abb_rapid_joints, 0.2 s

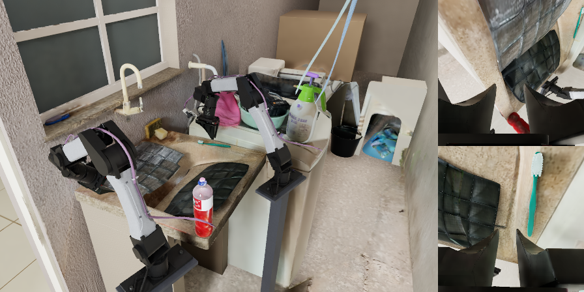R joints -1 127 110 -72 -12 -27, 405 -302 74, 3 21 -98, 43 -88 -17, 26. L joints 8 109 77 -46 43 -8, 366 240 95, 25 -65 -71, 10 -72 69, 43. Camera -551 606 795, 61 -61 -51, -71 -71 0
T_ROB_R: MoveAbsJ [-1.4,127.2,110.0,-71.7,-12.1,-27.1], vmax, fine, tool0;
T_ROB_R: g_MoveTo 26.1;
T_ROB_L: MoveAbsJ [7.8,109.1,77.2,-46.1,43.0,-8.5], vmax, fine, tool0;
T_ROB_L: g_MoveTo 43.2;

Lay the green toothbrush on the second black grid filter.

T_ROB_R: MoveAbsJ [-1.0,128.9,113.5,-72.7,-5.4,-29.4], vmax, fine, tool0;
T_ROB_R: g_MoveTo 26.4;
T_ROB_L: g_MoveTo 43.8;
